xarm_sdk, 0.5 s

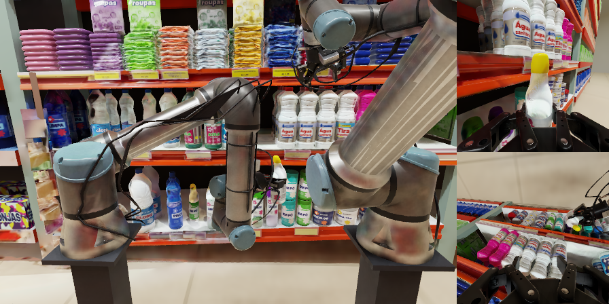R 336 -265 860, 62 -30 -73, 5 94 -34, 76. L 455 -155 489, 65 -74 -17, -75 -66 1, 48. Camera -553 -1 866, 97 5 -25, 4 -100 -2
right.set_servo_cartesian([336.0, -265.3, 859.6, -154.6, 36.6, -167.2])
right.set_gripper_position(741)
left.set_servo_cartesian([454.7, -154.9, 488.7, 176.7, -80.3, -45.4])
left.set_gripper_position(471)

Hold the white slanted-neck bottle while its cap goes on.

right.set_gripper_position(737)
left.set_servo_cartesian([484.5, 26.8, 392.1, 176.2, -81.3, -22.9])
left.set_gripper_position(91)
